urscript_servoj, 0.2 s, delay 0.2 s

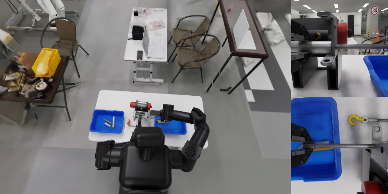R joints -74 -33 104 -96 -34 59 23, 448 -152 142, 16 1 -99, 98 -9 16, 15. L joints -20 18 -79 -76 -27 54 38, 462 60 132, 97 -6 -21, -21 2 -98, 24. Camera -139 14 1605, 49 0 -87, 4 -100 2
servoj([-1.2933, -0.5823, 1.8211, -1.6670, -0.5923, 1.0343, 0.3927]) # right
rq_move(218) # right
servoj([-0.3443, 0.3152, -1.3708, -1.3342, -0.4648, 0.9509, 0.6591]) # left
rq_move(196) # left

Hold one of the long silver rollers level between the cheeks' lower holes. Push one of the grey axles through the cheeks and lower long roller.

servoj([-1.2872, -0.5468, 1.8096, -1.6478, -0.6020, 1.0466, 0.3883]) # right
rq_move(255) # right
rq_move(201) # left
